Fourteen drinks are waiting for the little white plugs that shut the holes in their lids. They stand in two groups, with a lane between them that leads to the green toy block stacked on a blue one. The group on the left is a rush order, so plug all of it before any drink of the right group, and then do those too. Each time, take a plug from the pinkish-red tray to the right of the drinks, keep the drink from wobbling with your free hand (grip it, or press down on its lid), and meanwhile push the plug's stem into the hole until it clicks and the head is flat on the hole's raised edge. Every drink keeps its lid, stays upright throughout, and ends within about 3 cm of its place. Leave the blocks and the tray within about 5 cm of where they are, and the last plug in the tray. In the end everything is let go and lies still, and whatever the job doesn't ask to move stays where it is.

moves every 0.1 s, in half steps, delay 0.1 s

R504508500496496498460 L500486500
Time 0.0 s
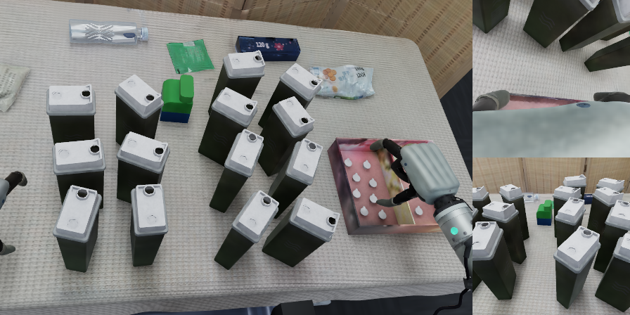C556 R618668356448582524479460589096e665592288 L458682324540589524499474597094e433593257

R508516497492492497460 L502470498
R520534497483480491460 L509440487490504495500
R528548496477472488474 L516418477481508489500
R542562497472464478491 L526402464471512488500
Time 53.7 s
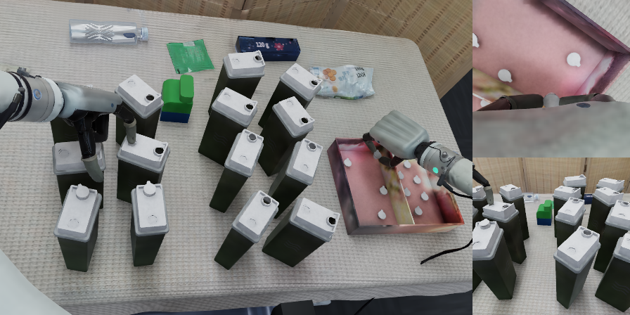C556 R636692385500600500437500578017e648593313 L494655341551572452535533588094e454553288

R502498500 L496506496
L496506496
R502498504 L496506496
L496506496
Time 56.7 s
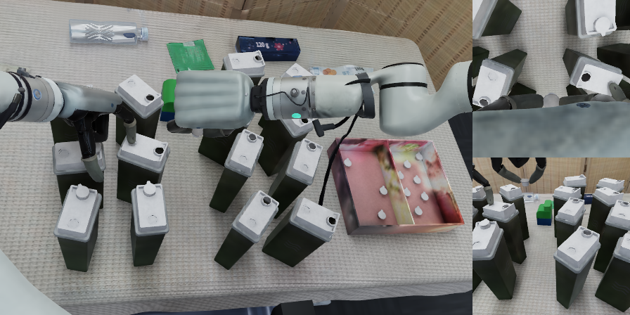C556 R521645351499600500400499493017e608554323 L494655341551572452535533588094e454553288

R449548486502486498490 L496506496
R481542493 L496506496
R494530496 L496506496
R500520500 L496506496
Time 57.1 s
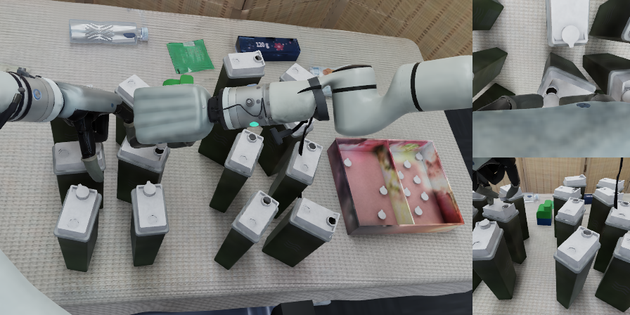C556 R511653349500600501401501484017e598561326 L494655341551572452535533588094e454553288

R500516498 L496506496
R500514498 L496506496
R502514498 L496506496
R502514500 L496506496
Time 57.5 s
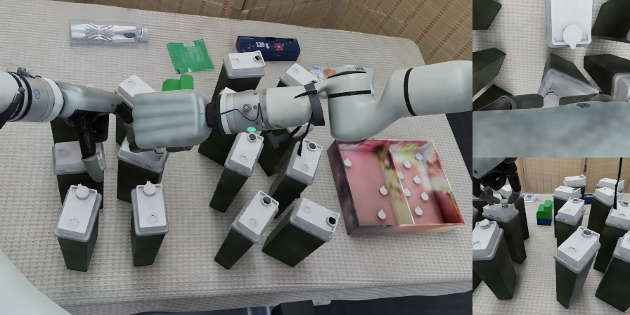C556 R511656349500600501401500484017e597563327 L494655341551572452535533588094e454553288

R500514498 L496506496
R502514496 L496506496
R506514496 L496506496
R506510496 L496506496
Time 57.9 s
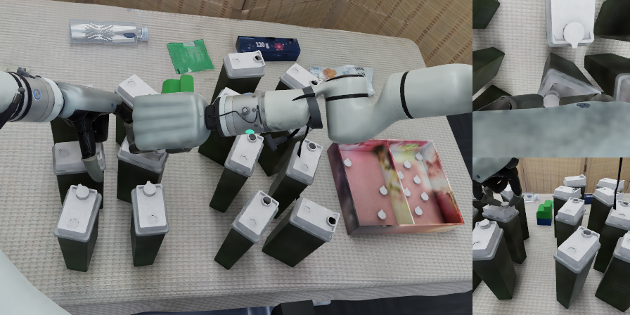C556 R511657349500600501401500484017e597565327 L494655341551572452535533588094e454553288

R506508496 L496506496
R504508496 L496506496
R504508496 L496506496
R504506496 L496506496
R504506496 L496506496
R504506498 L496506496
R504506498 L496506496
R502502498500500498525 L496506496
R500500500500500498525 L496506496
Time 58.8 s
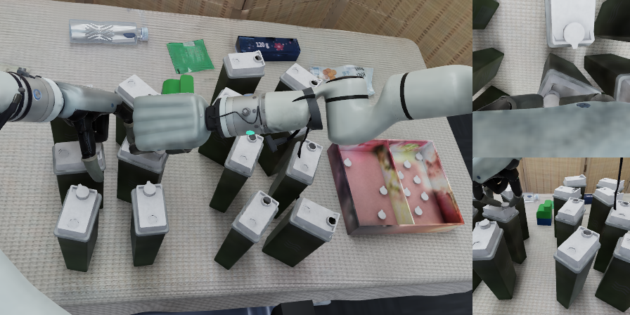C556 R511658349500600501401500484017e598565327 L494655341551572452535533588094e454553288

R502500500500500498514 L496506496
R504500504 L496506496
R500488502 L496506496
R500482502 L496506496
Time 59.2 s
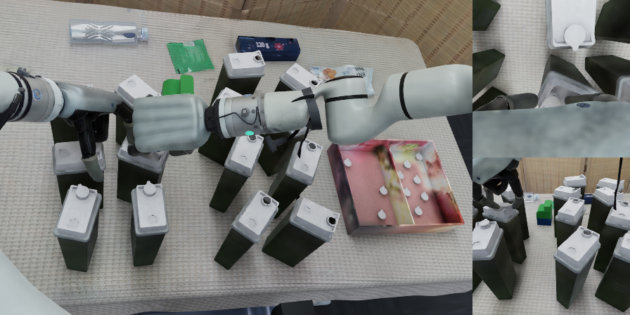C556 R512658348501600500401501484031e598564327 L494655341551572453535533588094e454553288

R517464507502504502500 L496506496
R535450510502508502500 L496506496
R575450515502518504500 L498500498
R608458521502526504500 L500492498
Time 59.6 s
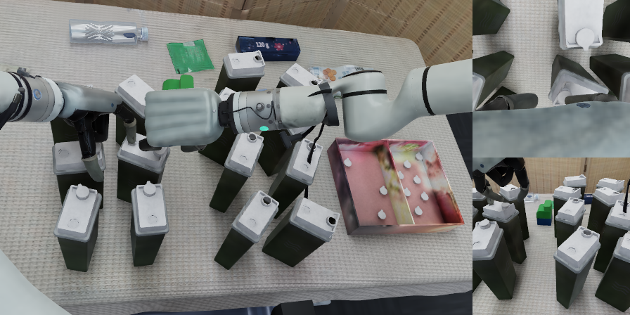C556 R518652349501600501401501488031e604559325 L494655341551572452535533588094e454553288

R632472519498532502500 L498474502
R634476521502532504500 L499456508
R636482521502532504500 L495450536502500502500
R638488522500532502500 L488450563
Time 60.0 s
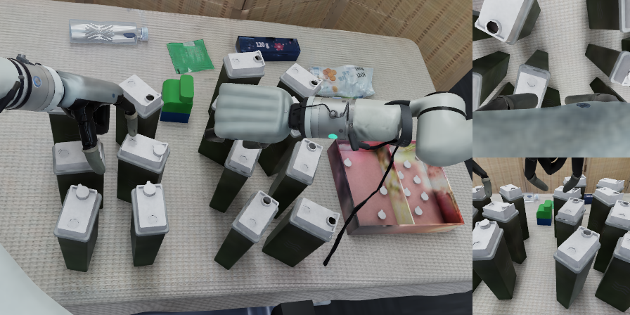C556 R544647352500600503400500508031e624552319 L494649343552571452534534588094e457550288

R638494522502532502500 L486462591
R638498522504532502500 L486474609502502502500
R640506520504532502500 L487504599
R638510522504530500500 L490526579
